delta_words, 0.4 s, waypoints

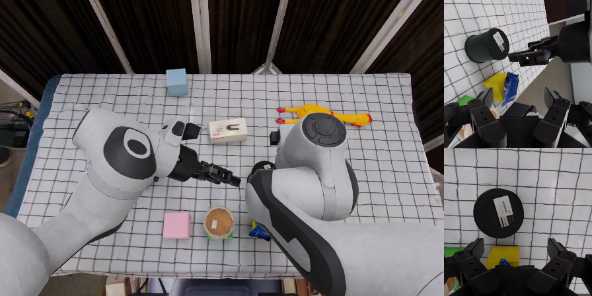R 166 694 182, 0 100 0, 100 0 1, 85. L 16 605 159, 78 62 -14, 57 -78 -27, 69. Camera 838, 1 93 37, 100 -1 0

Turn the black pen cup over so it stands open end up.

R left 28 down 21 near 5 tipaway 0 L left 36 up 24 away 25 tipnear 5 ccw 4 tipright 20 open 1
